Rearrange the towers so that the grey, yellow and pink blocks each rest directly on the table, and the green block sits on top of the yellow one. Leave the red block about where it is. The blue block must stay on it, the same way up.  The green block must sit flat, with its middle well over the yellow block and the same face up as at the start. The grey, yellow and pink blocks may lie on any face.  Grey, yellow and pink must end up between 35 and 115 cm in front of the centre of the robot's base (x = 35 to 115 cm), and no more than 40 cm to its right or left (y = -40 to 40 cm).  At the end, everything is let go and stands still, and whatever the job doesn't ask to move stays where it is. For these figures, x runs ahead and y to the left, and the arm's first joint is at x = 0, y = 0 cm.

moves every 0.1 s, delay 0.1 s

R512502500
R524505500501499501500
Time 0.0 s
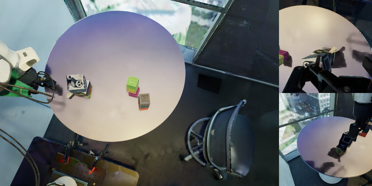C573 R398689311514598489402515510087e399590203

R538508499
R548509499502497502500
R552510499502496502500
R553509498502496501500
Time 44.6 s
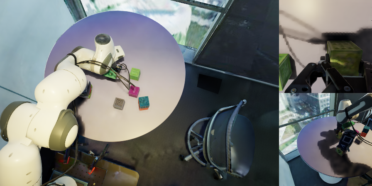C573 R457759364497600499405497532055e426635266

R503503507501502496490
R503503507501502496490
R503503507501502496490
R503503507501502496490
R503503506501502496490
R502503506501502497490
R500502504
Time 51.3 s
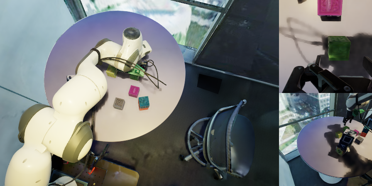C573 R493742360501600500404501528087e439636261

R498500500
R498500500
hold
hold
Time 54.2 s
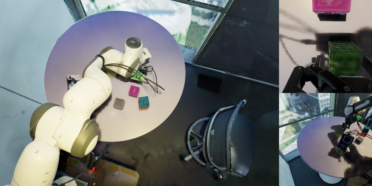C573 R493759361500600500404500528087e441645264

hold
R499500500500500500460
R500500499500500500460
R500500499500500500460
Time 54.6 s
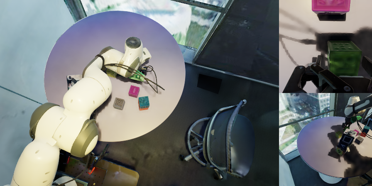C573 R493759361500600500404500528080e441645264

R500500499500500500460
R500500499500500500460
R500500499499500500460
R500500499499500500460
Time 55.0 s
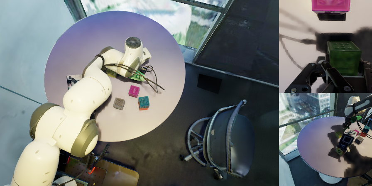C573 R493759361500600500404500528055e441645264

R500500499499500500460
R500500499499500500460
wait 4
R499489499
R498478499
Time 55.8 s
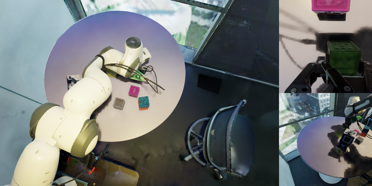C573 R493759361500600500404500528055e441645264

R488462501500501499490
R477449502
R465448501499503499490
R455454498498504500490
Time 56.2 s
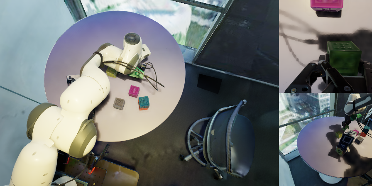C573 R491751364500600501404499528055e439642263

R455465494498504500490
R453474493498504499490
R453480492498504499490
R456483492498504499490
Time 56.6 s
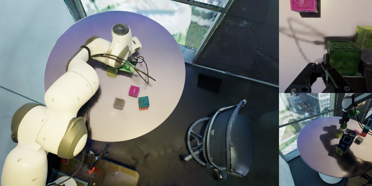C573 R479741366499600501404499529055e434635262

R458486492498504499490
R463488492499504498490
R468490492499504498490
R473491492499504498490
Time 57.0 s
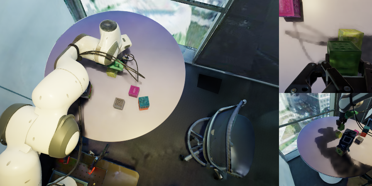C573 R466739368498600500405498530055e429630262

R478492493500504498490
R485496492500504497490
R490500492500504497490
R494503492501503497490
